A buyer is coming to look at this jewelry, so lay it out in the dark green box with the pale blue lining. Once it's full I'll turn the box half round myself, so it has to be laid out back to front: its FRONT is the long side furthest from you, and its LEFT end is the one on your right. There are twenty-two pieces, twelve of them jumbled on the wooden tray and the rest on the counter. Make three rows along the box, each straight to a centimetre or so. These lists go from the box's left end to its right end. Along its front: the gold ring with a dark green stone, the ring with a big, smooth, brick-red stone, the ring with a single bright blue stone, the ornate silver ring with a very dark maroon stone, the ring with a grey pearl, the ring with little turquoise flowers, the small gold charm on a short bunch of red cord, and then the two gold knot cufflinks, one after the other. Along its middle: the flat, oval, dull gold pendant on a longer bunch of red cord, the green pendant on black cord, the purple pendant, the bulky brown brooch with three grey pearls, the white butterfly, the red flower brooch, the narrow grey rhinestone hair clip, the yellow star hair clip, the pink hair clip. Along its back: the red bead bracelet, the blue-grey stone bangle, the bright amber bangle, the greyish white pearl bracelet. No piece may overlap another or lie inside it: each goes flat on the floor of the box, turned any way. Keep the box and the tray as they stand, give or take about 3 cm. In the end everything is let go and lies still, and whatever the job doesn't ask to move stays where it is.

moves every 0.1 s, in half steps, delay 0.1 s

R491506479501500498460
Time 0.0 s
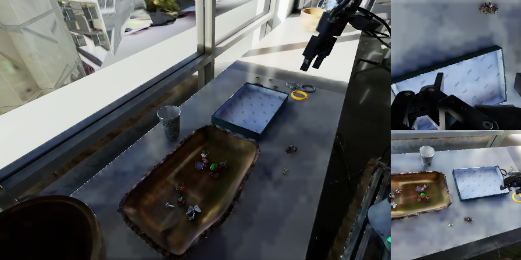C541 R593584416479597490425477437088e651488315

R482512457501500496460
R475518438503500495460
R473520428505500495466
R475522426509500494476
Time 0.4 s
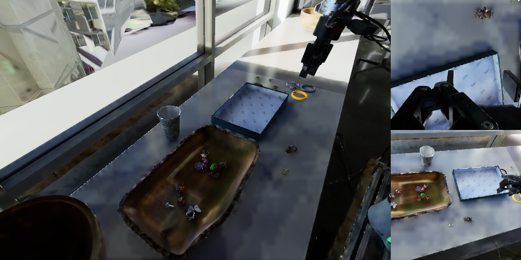C541 R590586411480597488426477437059e651488314

R479524427509500494486
R479528427511502493500
R479530429511502493500
R480534431511502493500
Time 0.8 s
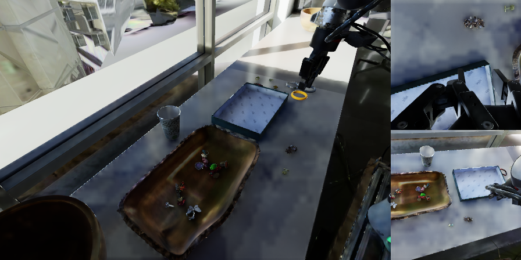C541 R586591401484598489426480436040e654489309

R480536433509500494500
R478542431509500494500
R478546429511500493500
R475550428510502491500
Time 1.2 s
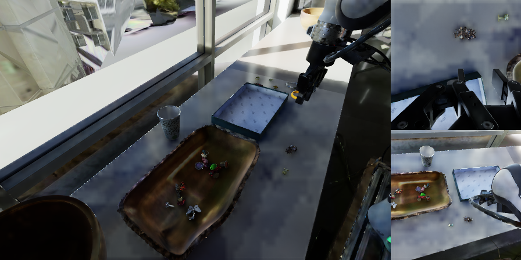C541 R582597390487599490425484435040e656490304

R483538442511502493500
R483540444509502494500
R483544444509500494500
R479552437509500494500
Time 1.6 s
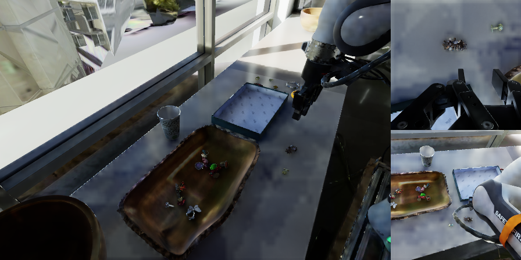C541 R579604381491599492425488435040e656491302

R482544449509500496500
R480548449509502496500
R478552448509502496500
R475560444507502494500
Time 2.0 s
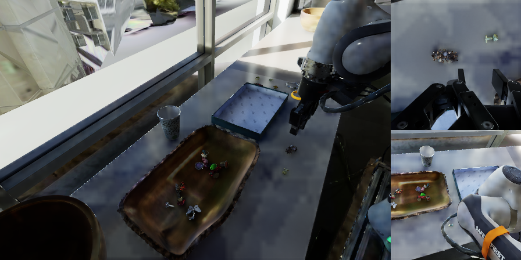C541 R576612373494600495425493434040e656490302

R479552452505502495500
R480550457
R480546468503502497500
R481542470
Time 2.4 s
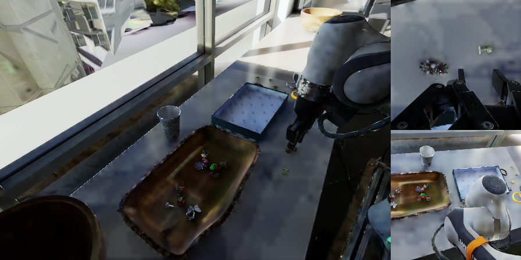C541 R574620366498600498426497433040e653490304

R484530477
R485526481
R486524485500504500500
R486522485
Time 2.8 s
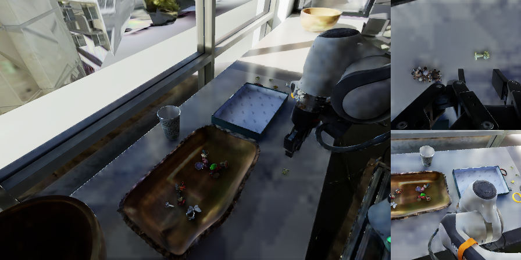C541 R573624363499600499426499433040e650489306

R486522485
R488522484500502500500
R488522484
R488520484
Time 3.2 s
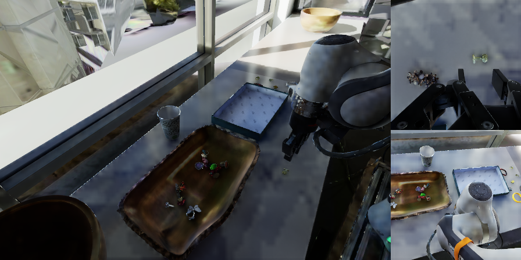C541 R572627361500600499426500433040e647488308

R489516486
R490510490
R492506492
R492502494
